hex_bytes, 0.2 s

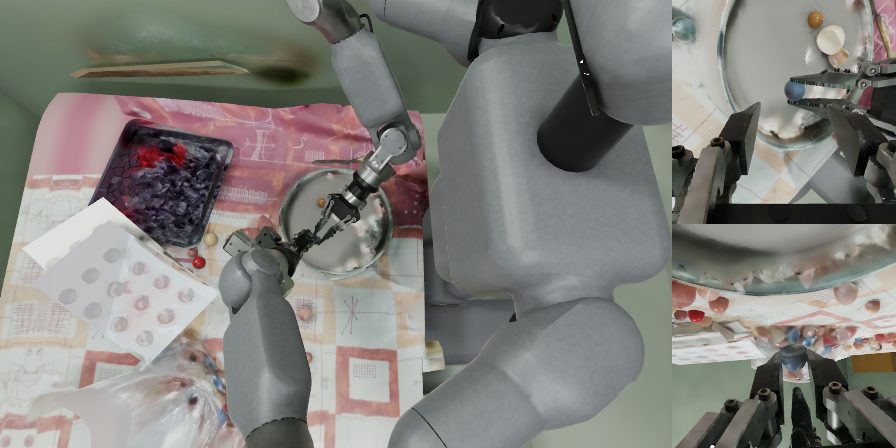R -44 934 241, -62 50 -61, 73 8 -68, 21. L -65 888 214, 23 88 41, 59 -46 66, 52. Camera 1064, 0 96 29, 100 0 0

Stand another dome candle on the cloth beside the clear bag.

7F080480780D7C7787FFF80D8038957DB824865690
